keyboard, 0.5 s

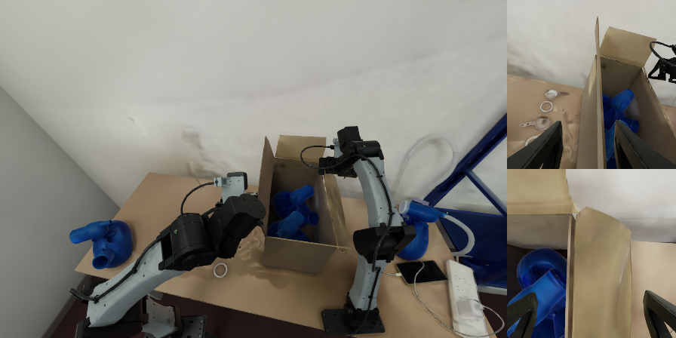R 302 584 537, -1 88 48, 99 6 -9, 92. L -33 433 311, 20 42 89, 97 -23 -11, 45. Camera 880, -2 72 69, 100 3 0

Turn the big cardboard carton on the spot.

R> f1 x1
